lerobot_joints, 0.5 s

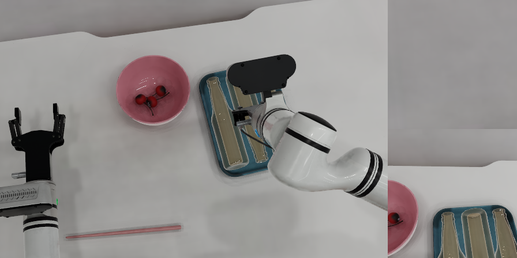R joints 45 113 65 93 15 -91 -127, 425 -107 149, 47 -1 -88, 3 -100 3, 36. L joints -19 -119 -56 -19 133 58 1, 497 286 126, 100 -3 -7, -4 -100 -6, 62. Camera 120 57 1033, 31 -6 -95, -18 -98 0
{"right_j1.pos": 45.3, "right_j2.pos": 113.4, "right_j3.pos": 65.4, "right_j4.pos": 92.7, "right_j5.pos": 15.1, "right_j6.pos": -91.3, "right_j7.pos": -126.8, "right_grip.pos": 58, "left_j1.pos": -18.9, "left_j2.pos": -118.6, "left_j3.pos": -56.1, "left_j4.pos": -19.4, "left_j5.pos": 132.6, "left_j6.pos": 57.8, "left_j7.pos": 1.2, "left_grip.pos": 100}

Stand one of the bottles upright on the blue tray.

{"right_j1.pos": 46.6, "right_j2.pos": 112.1, "right_j3.pos": 66.4, "right_j4.pos": 91.5, "right_j5.pos": 19.5, "right_j6.pos": -90.5, "right_j7.pos": -127.0, "right_grip.pos": 55, "left_j1.pos": -18.9, "left_j2.pos": -118.6, "left_j3.pos": -56.1, "left_j4.pos": -19.4, "left_j5.pos": 132.6, "left_j6.pos": 57.8, "left_j7.pos": 1.2, "left_grip.pos": 100}
